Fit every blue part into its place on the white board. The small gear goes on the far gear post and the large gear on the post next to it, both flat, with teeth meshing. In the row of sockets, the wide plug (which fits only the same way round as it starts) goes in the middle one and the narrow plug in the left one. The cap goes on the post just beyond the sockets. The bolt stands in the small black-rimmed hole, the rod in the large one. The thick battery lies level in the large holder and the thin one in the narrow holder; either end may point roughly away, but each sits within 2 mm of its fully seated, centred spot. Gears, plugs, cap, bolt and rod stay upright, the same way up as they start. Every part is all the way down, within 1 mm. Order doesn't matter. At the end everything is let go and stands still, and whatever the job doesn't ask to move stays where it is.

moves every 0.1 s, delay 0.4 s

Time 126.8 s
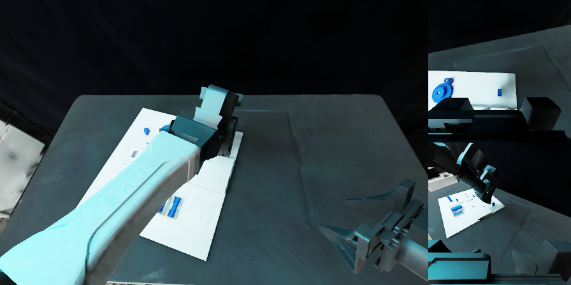C559 R553595267452553570583501556073 L500619317516578560596501473037

L498500502
L498500502
L498500502
L498500502
L498500502
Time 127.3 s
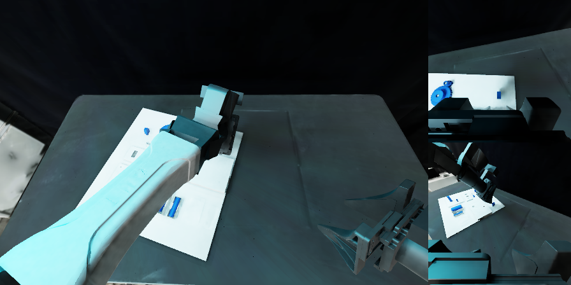C559 R553595267452553570583501556073 L501618318517577562596500473037

L498500502
L498500502
L498500502
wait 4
L505495512501499500500
L509489523503498499500
